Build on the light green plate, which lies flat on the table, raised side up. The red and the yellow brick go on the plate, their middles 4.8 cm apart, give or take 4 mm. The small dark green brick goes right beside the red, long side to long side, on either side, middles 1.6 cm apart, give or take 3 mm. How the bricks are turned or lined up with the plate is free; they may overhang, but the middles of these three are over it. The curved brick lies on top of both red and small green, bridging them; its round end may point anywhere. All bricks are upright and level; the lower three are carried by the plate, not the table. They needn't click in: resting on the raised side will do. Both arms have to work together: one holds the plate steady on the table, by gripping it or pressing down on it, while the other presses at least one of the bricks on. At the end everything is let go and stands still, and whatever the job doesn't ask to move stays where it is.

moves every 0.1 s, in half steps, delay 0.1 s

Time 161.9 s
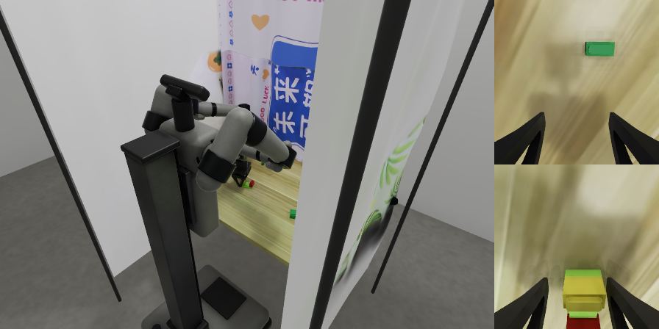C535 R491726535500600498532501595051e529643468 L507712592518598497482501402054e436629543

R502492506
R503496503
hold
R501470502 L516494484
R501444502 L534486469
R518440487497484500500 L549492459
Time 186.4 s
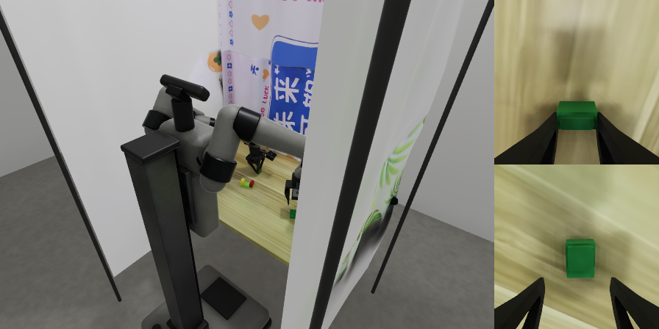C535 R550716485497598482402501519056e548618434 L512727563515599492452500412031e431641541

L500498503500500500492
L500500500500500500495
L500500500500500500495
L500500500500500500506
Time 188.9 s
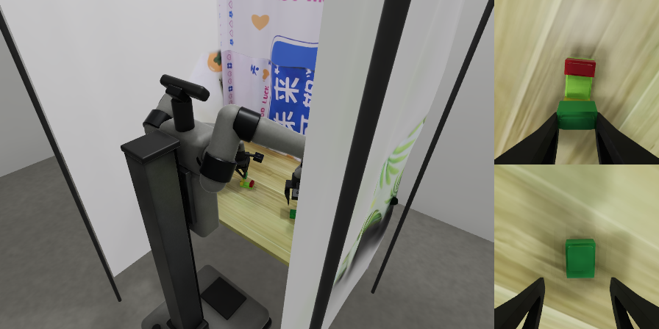C535 R550716485497598482402501519056e548618434 L495714536519598500476505403030e412648539

L505512493498504501500
L503512495e510478509
L505510496498504501500e512474511
L503502500
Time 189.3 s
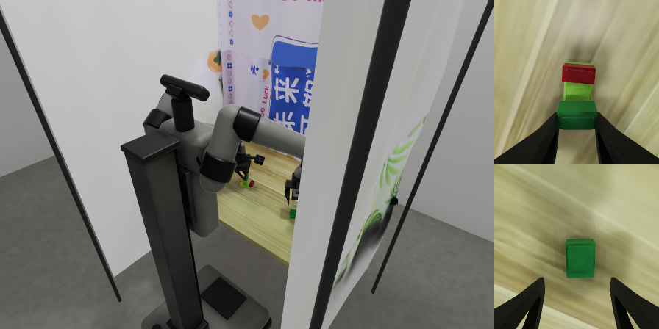C535 R550716485497598482402501519056e548618434 L496717535519598499474503403030e413647539

L506502501
L503506495497504500500
L503506495e505488503
hold
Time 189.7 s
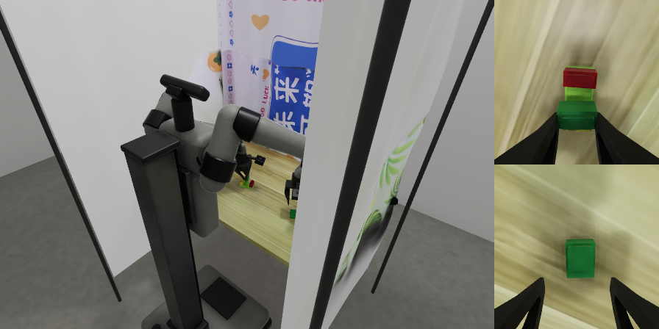C535 R550716485497598482402501519056e548618434 L497718535519598498472503404030e414645540

hold
L497500497
L498502494
L499500496
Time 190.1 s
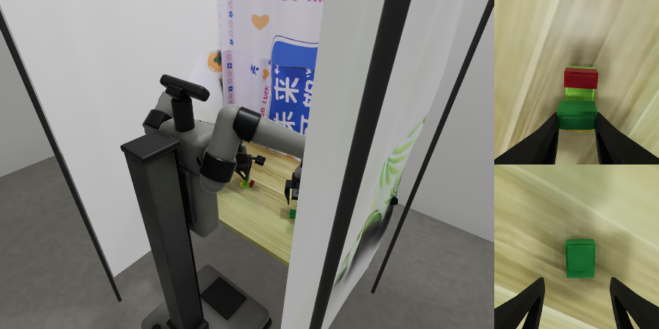C535 R550716485497598482402501519056e548618434 L497718535519598498472503404030e414644540

hold
hold
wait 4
L500504500
L501506502
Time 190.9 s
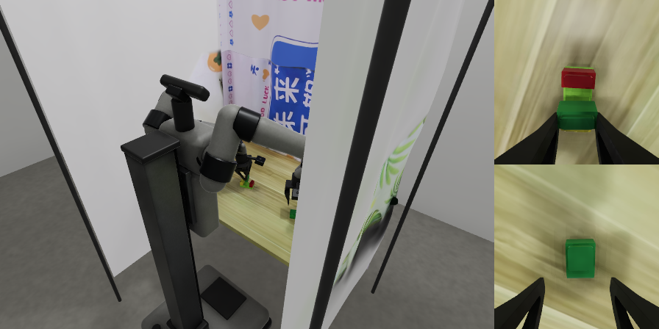C535 R550716485497598482402501519056e548618434 L497718535519598497472503404030e414644540

L504512502500500503500
L506518501500502503500
L510518497
L507514499498504501500e514488504
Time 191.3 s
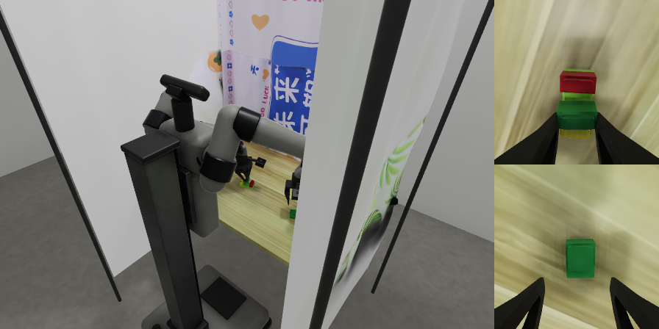C535 R550716485497598482402501519056e548618434 L497720534518598497472502404030e416644540

L507512502e514484504
L505508503
L508506501499502498500
L503506497
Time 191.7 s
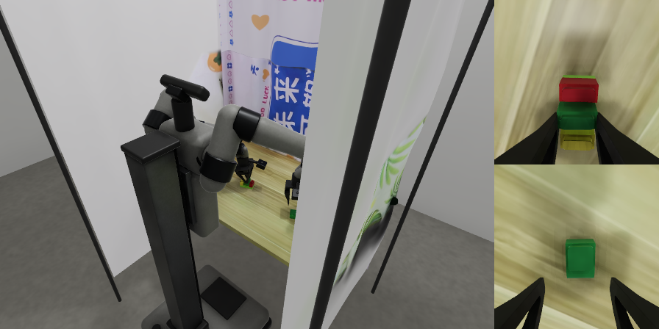C535 R550716485497598482402501519056e548618434 L498722534517598496470501405030e418642541

L503508500
L504508502500502503500
L503508500
hold
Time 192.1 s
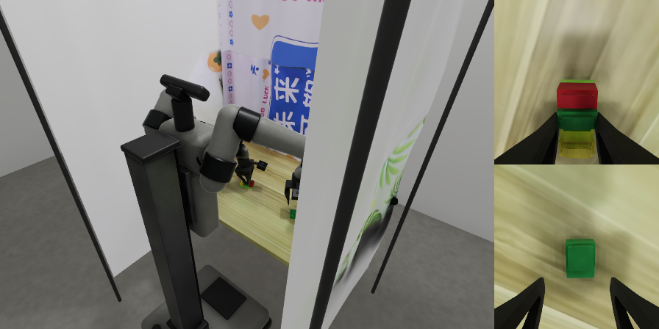C535 R550716485497598482402501519056e548618434 L499724534517598495469501405030e419643541

hold
hold
hold
hold
hold
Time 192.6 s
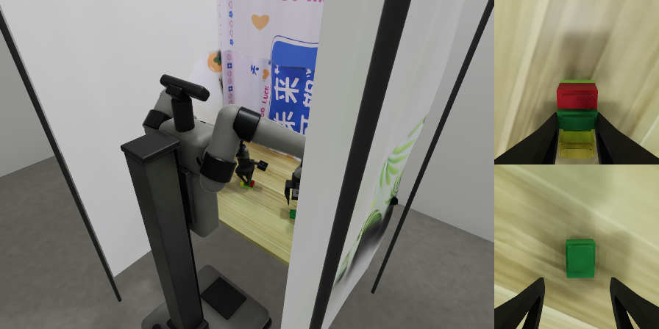C535 R550716485497598482402501519056e548618434 L499724534517598495468501405030e419643541

L497504500
L497508500
L494510499
L494510499
L496508498
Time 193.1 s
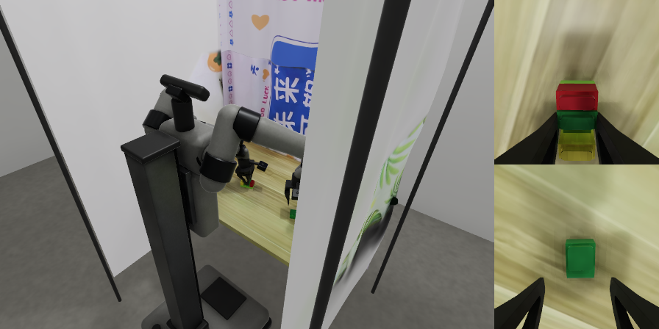C535 R550716485497598482402501519056e548618434 L499725534517598496468501405030e419643541

L496506498
L496504498
L496504498
L496504498
L497504497
L497504497
L497504497
L497504497
L497504497
L496504498
L496504498
L497504497
R496526493 L497504497500500500522
R491546486502498499500 L496504498500500500522
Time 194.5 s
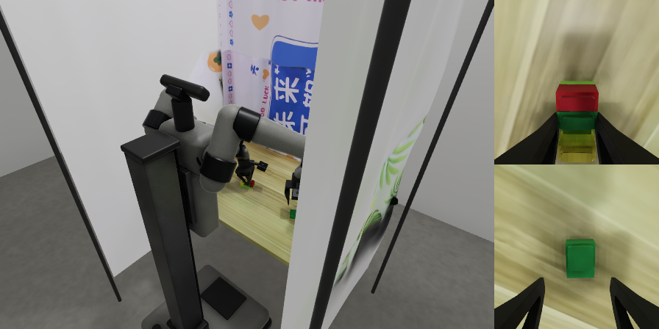C535 R551716485498598482402502518056e548619434 L499725534517598495468501405036e419643541

R488544486 L499502498500500500515
R487536487500500503496 L504494505
R494532492 L504494505
R495524494500500503492 L504484505
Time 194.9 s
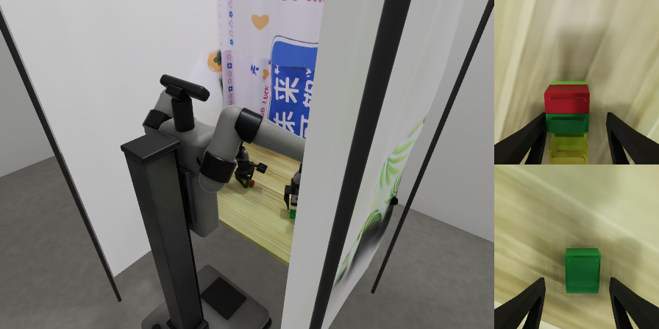C535 R550723484499599483402502518052e548622434 L498726533516598494468500405050e419643540

R495516497500500503492 L503476503
R499508498501500502495 L501474504
R499506498 L501476502
R497506497 L500482500
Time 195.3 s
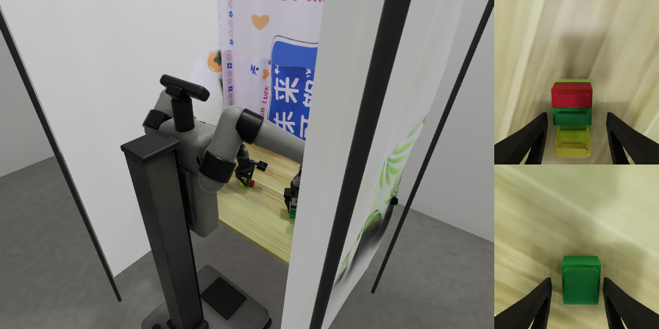C535 R549725483499599483401502517044e548623434 L499723533517598495468501405050e419642541

R497506497 L499484498
R497506497 L498484501e502480506
R497506497 L498484501e502478506
R499504498e498494507 L500484503
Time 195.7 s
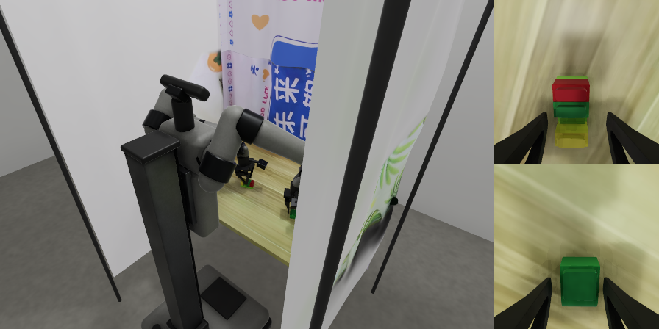C535 R549726483498599483401501517044e548623434 L499720533517598495468500405050e418641541

Re498494507 L498492504
R502500499497500500495 L497498500
R502496506500500500495
R501498502500500500492
